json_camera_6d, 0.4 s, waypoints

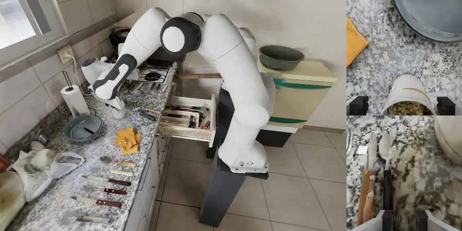R -351 -245 1288, -5 90 44, -98 -12 14, 24. L -340 -49 949, 9 65 76, -85 -34 40, 77. Camera 694, 0 -75 -67
{"right": {"position": [-0.351, -0.245, 1.288], "rotation": [-0.176, 0.427, -0.887, -0.983, -0.118, 0.138], "gripper": 0.024}, "left": {"position": [-0.340, -0.049, 0.949], "rotation": [-0.515, 0.682, -0.520, -0.852, -0.341, 0.398], "gripper": 0.077}}

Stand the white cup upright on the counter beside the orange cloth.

{"right": {"position": [-0.352, -0.244, 1.289], "rotation": [-0.174, 0.428, -0.887, -0.984, -0.119, 0.135], "gripper": 0.025}, "left": {"position": [-0.345, -0.032, 0.969], "rotation": [-0.535, 0.675, -0.508, -0.840, -0.360, 0.406], "gripper": 0.078}}
